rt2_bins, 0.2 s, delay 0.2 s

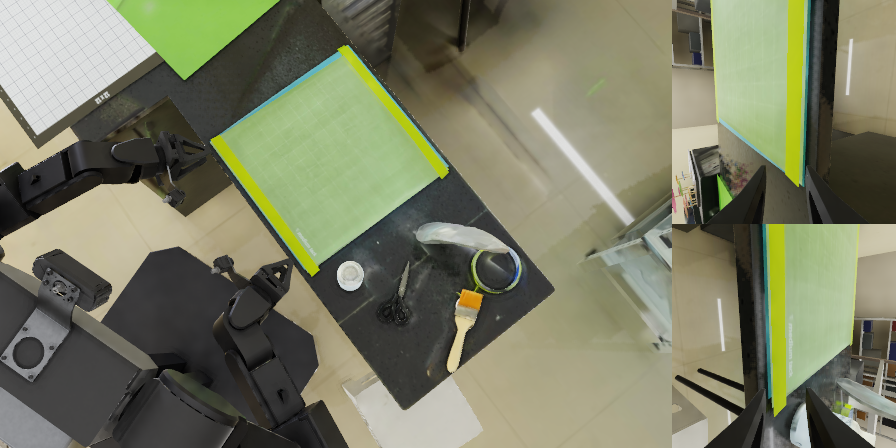R 276 -151 42, 83 -4 -56, 54 -20 82, 27. L 377 114 43, 64 -53 -55, -54 19 -82, 27. Camera 210 -319 1288, 15 10 -98, 54 -84 0

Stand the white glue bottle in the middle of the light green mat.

0 128 128 128 128 128 128 181 128 128 128 128 128 128 184
